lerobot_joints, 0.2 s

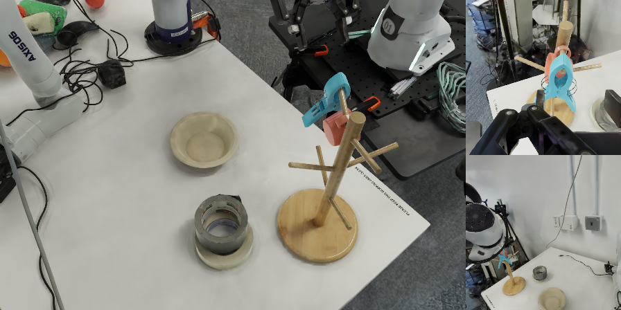R joints -4 -33 0 -157 62 117 62, 388 151 364, 19 78 -60, 98 -20 5, 66. Camera 761 551 823, -26 -50 -83, -88 47 0
{"j1.pos": -3.6, "j2.pos": -32.9, "j3.pos": -0.4, "j4.pos": -156.9, "j5.pos": 62.1, "j6.pos": 117.2, "j7.pos": 62.1, "grip.pos": 75}

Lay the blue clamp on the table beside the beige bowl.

{"j1.pos": -2.9, "j2.pos": -35.9, "j3.pos": 0.7, "j4.pos": -159.7, "j5.pos": 66.1, "j6.pos": 119.4, "j7.pos": 64.9, "grip.pos": 76}
